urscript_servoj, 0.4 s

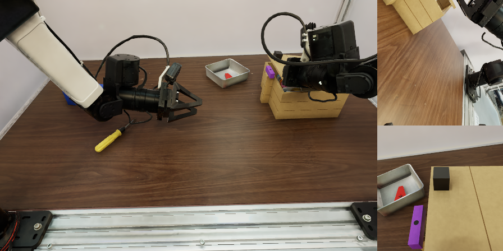R joints 34 77 30 20 27 23, 352 -255 136, 91 7 -41, 1 -99 -14, 20. L joints -42 115 46 51 46 -44, 263 4 95, 2 -98 -21, -54 -18 82, 63. Camera -215 10 454, 75 1 -66, -1 -100 -3
servoj([0.5995, 1.3462, 0.5264, 0.3455, 0.4668, 0.3956]) # right
rq_move(197) # right
servoj([-0.7300, 2.0070, 0.8105, 0.8888, 0.8017, -0.7658]) # left
rq_move(74) # left

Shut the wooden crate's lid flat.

servoj([0.6531, 1.4760, 0.4959, 0.4960, 0.5808, 0.3011]) # right
rq_move(209) # right
rq_move(76) # left
